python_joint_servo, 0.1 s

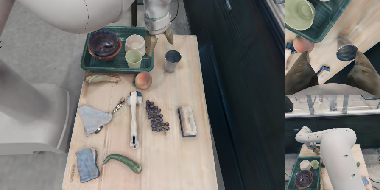R joints 26 48 36 69 -38 76 -57, 658 144 159, 15 -15 -98, 83 56 3, 115. Camera 566 -383 768, 2 45 -89, 100 -3 1
arm.servo_j([0.448, 0.842, 0.631, 1.212, -0.664, 1.318, -0.993])
arm.gripper.move(0.115)

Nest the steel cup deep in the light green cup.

arm.servo_j([0.479, 0.932, 0.647, 1.101, -0.849, 1.414, -1.085])
arm.gripper.move(0.116)
